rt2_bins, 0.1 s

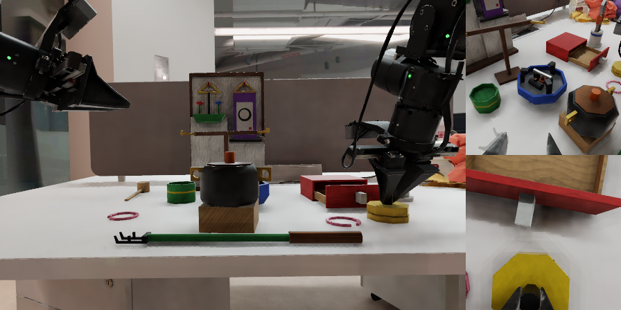R 423 -241 38, 42 8 -90, 20 -98 0, 12. L 366 160 180, 70 -67 -26, -69 -72 0, 28. Camera -32 -14 118, 100 3 -3, 3 -100 -2

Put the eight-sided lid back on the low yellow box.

0 128 128 128 128 128 128 255 128 128 128 128 128 128 172
